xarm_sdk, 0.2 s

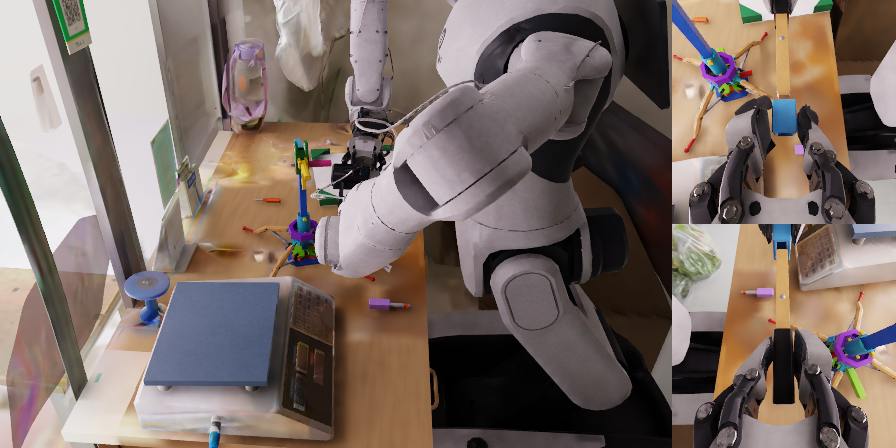R 264 -38 176, 2 86 -51, 100 -1 2, 20. L 263 112 176, -3 -86 -51, -100 1 3, 24. Camera 245 1013 825, 6 -81 -58, -100 -7 0
right.set_servo_cartesian([264.0, -38.2, 176.0, 177.9, -59.2, 90.9])
right.set_gripper_position(142)
left.set_servo_cartesian([263.2, 112.4, 176.2, 177.1, -59.5, -88.3])
left.set_gripper_position(169)

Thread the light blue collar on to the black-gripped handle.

right.set_servo_cartesian([264.2, -38.2, 176.2, 178.0, -59.2, 90.8])
right.set_gripper_position(23)
left.set_servo_cartesian([263.8, 106.6, 176.2, 176.9, -59.6, -88.1])
left.set_gripper_position(53)
